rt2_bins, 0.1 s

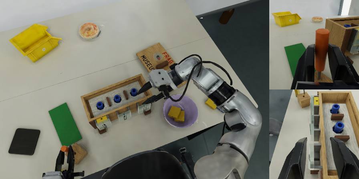R 274 -90 166, -5 86 -50, 100 6 1, 34. L 208 186 118, 96 -29 -2, -29 -96 0, 16. Camera 82 8 688, 40 -14 -91, -34 -94 0

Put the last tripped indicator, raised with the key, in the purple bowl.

0 128 128 128 129 128 127 148 128 128 128 128 128 128 255
